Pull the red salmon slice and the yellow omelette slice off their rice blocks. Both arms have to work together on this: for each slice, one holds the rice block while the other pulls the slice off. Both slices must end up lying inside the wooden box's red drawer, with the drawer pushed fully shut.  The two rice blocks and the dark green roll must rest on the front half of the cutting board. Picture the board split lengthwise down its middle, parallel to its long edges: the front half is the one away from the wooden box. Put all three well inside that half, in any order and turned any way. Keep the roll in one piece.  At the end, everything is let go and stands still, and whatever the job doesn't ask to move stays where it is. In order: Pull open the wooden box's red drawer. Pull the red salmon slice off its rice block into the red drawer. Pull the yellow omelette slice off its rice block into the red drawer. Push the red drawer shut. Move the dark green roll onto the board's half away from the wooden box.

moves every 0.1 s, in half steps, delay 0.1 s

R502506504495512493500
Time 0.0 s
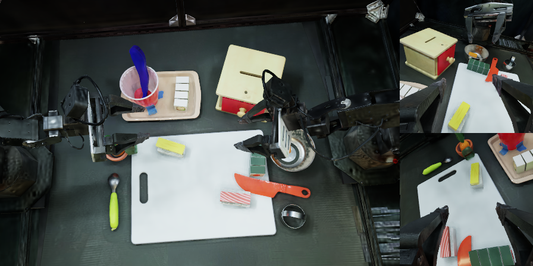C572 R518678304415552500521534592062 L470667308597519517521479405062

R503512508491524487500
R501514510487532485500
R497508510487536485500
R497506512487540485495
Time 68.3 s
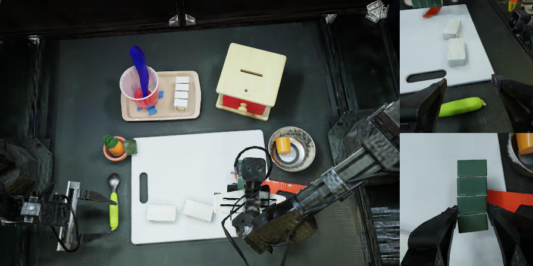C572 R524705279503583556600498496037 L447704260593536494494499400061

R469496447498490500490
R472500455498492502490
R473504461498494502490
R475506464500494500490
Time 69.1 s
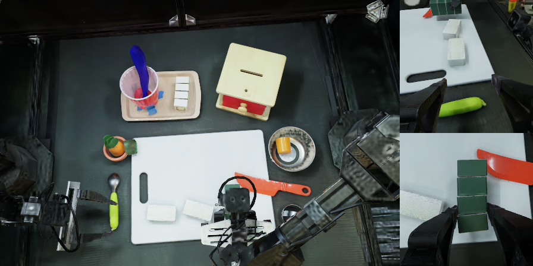C572 R517708266500583556600497503037 L447704260593536494494499400061

R491510493
R492510495
R492510495
R492504495
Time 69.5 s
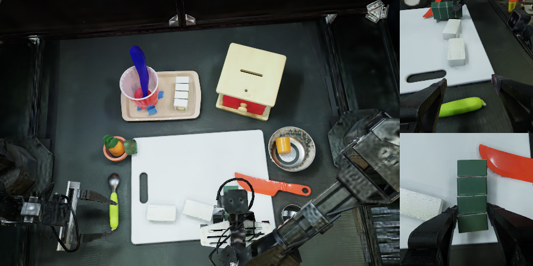C572 R517711265500583556600497504037 L447704260593536494494499400061

R494500497
R494496497
R494494497
R496494500
R496494500
R494494497
R494494497
R494494497
R496494500
R496494500
R494494497
R494494497
R496494500
R496494500
R494494497
R494494497
R496494500
R496494500
R494494497
R494494497
R494494497
R494494497
R496494500
R496494498
R496500496
R497506494
R497510492
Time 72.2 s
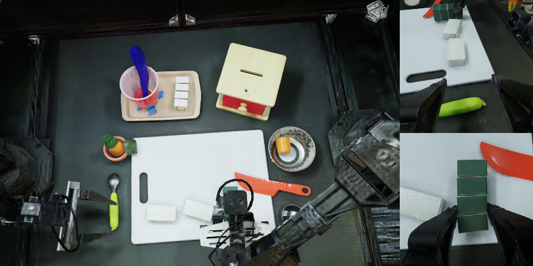C572 R517712265500583556600497504037 L447704260593536494494499400061

R497512492
R497506492498498502516
R497506494498498502516
R499504494498498502512
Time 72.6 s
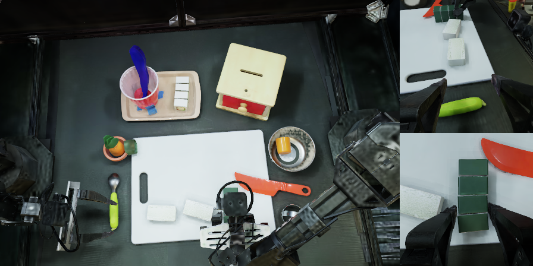C572 R516714264499583556600498504045 L447704260593536494494499400061

hold
hold
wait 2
R500474502
R500448502
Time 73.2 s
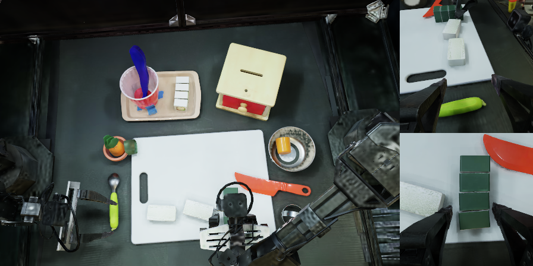C572 R516714264498583555600499505052 L447704260593536494494499400061

R506414501500500500505
R508386497498500502505
R514392495496500504508
R516406495496500504506
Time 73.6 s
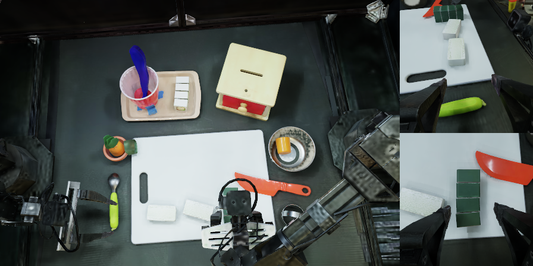C572 R518703265500582557600497504057 L447704260593536494494499400061

R510440495
R503464494
R498480496
R496482496
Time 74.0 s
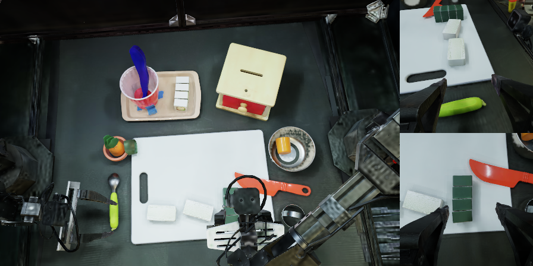C572 R520695265500582557600497504061 L447704260593536494494499400061

R496482496
R496482496
R496482496
R496482496
R496486496
R498492498
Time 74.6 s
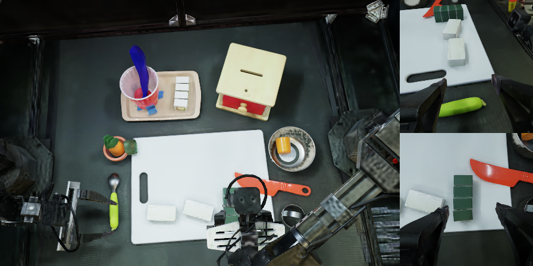C572 R520694264499583556600498504061 L447704260593536494494499400061

R498494500
hold
hold
hold
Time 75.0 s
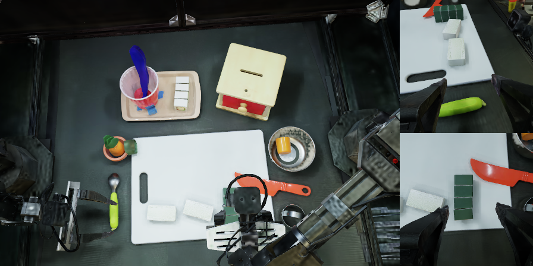C572 R520693264499583556600498504061 L447704260593536494494499400061

hold
hold
hold
hold
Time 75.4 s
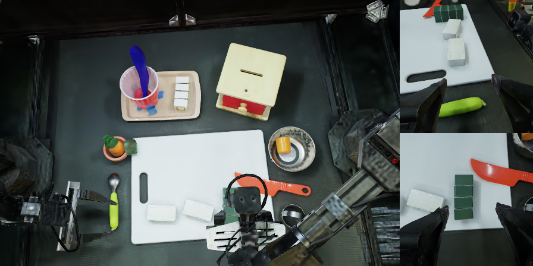C572 R520693264499583556600498505061 L447704260593536494494499400061

hold
hold
hold
hold
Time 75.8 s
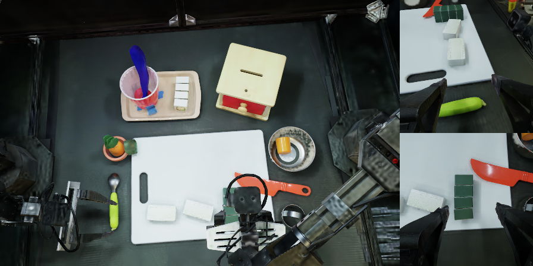C572 R520693264499583556600499505061 L447704260593536494494499400061

done
